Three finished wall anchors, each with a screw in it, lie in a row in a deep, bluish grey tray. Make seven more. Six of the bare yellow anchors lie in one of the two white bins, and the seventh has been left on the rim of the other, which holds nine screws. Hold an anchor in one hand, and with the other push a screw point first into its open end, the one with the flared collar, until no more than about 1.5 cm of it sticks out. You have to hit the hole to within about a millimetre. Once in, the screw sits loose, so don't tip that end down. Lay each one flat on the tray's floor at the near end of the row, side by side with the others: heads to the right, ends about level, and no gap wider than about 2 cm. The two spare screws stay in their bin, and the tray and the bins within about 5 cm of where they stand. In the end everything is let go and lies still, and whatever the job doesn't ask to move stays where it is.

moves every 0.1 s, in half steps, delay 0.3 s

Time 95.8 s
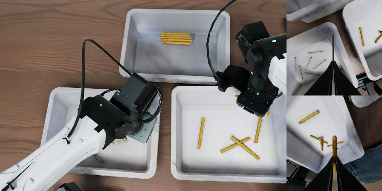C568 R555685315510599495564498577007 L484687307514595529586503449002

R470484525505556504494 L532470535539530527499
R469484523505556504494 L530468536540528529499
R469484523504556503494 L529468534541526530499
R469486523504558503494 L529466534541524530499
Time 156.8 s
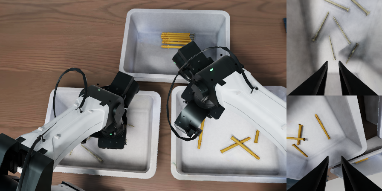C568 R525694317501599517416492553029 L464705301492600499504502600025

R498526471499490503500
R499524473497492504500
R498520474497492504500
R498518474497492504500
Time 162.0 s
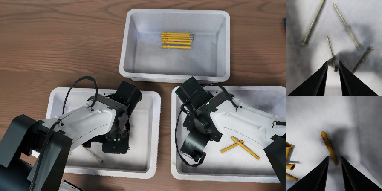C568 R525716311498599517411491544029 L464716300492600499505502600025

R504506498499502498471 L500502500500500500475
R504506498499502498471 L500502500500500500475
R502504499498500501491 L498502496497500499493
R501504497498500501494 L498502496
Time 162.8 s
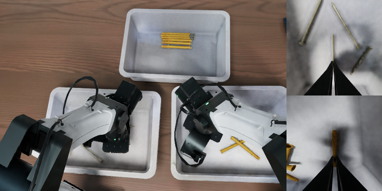C568 R526716311499599517411491545007 L465716301492600500504501600003

R493460508508500507494 L511434521519512492499
R490444512512500510494 L511416517519522492499
R488418515506500508494 L519388524523536492499
R488398515501500506494 L529364537529546491499
R479370525497498506494 L531352542532554492499
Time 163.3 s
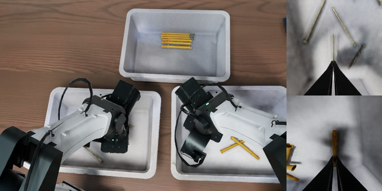C568 R526715311498598517411491545007 L464710300494600502507498600003

R473348530495498507494 L528354540531556495499
R474350532493498508494 L525382534530556497499
R477364530494498510494 L523406531530556500499
R481412524496498509494 L515436524524542503499
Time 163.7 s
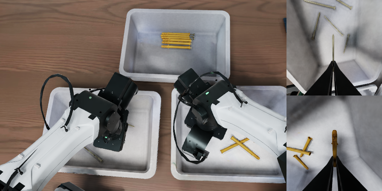C568 R527701308504600506411501545007 L467691302499599511528489595003

R484450517498496508494 L512452523523542506499
R490468510496496505494 L510462524526546507499
R491472509498530505494 L512464523527552508499
R490474515504564507494 L512468523530554509499
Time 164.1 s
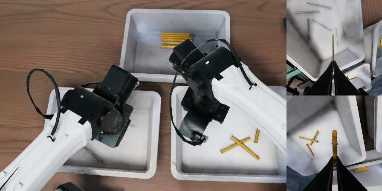C568 R525686311504600501411503546007 L470684303503598518549483586003

R493476513506602506494 L509474518528554515499
R495478512506628506494 L507480514527554517499
R493478513506644506494 L506480515525554518499
R492478511506652506494 L506480515525552521499
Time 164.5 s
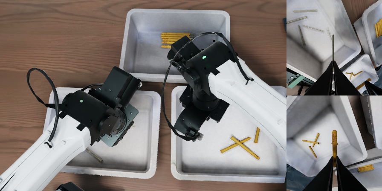C568 R524685311505600498423505564007 L473682305507596526568476569003

R492478511506654506494 L507480517526552523499
R492478511506656506494 L507480517526552523499
R492478511507658505494 L504480516527550524499
R492478511507658505494 L504478516526550527499
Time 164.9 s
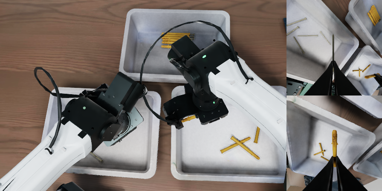C568 R524685310505600497483503598007 L475682306507595532585478547003

R492476511507660505494 L505478518527548529499
R494476510507658505494 L506478520527546529499
R492478511507658505494 L505478518526544532499
R492478511507658505494 L503480519525544534499
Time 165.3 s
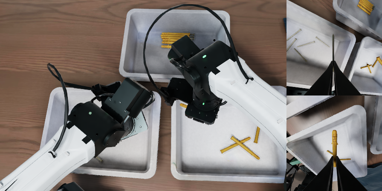C568 R524685311504600497556500583007 L477682307506592538596484523003

R492478511507658505494 L504482520525542534499
R492476511507658505494 L504484520524540537499
R495478512507648505494 L503482519525540539499
R495478512506638503494 L504482520526538541499
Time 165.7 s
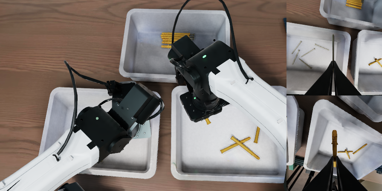C568 R524685311504600497598497522007 L480682308503590544600497499003

R497478520505600504494 L502480521526536541499
R501478527503568505494 L502480521525534543499
R507476548499554507494 L502478521525532543499
R513476563498550508494 L505478522527532542499
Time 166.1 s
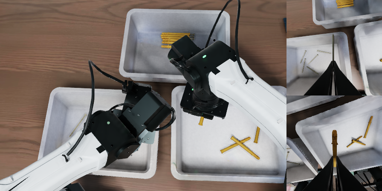C568 R523685311503600496590495457007 L482682309498586551597515479003

R517478575496552509494 L506474524528530544499
R518478577496552509494 L503474523528528544499
R518478577497552511494 L503474523529526546499
R516478577497552511494 L506470524529524546499
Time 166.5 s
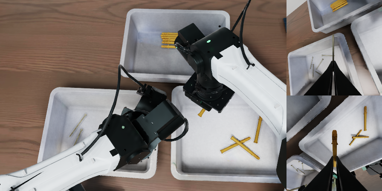C568 R526685318501600490575493434007 L484682310491580559586536464003

R514478569497546511494 L505472522530522548499
R512478561498540508494 L508470523530522548499
R504478541501528506494 L510466524532520547499
R499478528506518506494 L510464524532518547499
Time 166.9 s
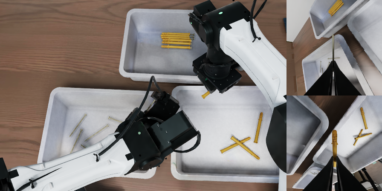C568 R530685330495599485555490417007 L485683311482572567569557456003

R497478515507510505494 L513462525533518546499
R499476514507506505494 L518458525534516543499
R500478513506502503494 L519456524535514545499
R500478513506502503494 L519456524535514545499
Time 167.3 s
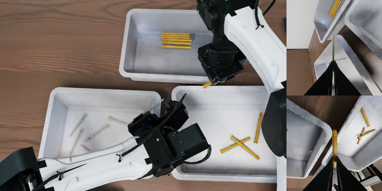C568 R531685333493598483545488411007 L486684312474560576547576456003

R501482511505502502494 L527456526534512543499
R501488506 L536456529534510539499
R501492502 L560464536530508527499
R500494500 L573466540525506516499
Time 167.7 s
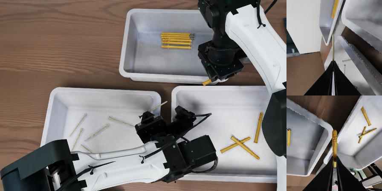C568 R531684335491599486544491411007 L487684313468544584522589461003

L570466538520504508499
L566464535517504502499
L558464533515502499499
L553464531512502498499
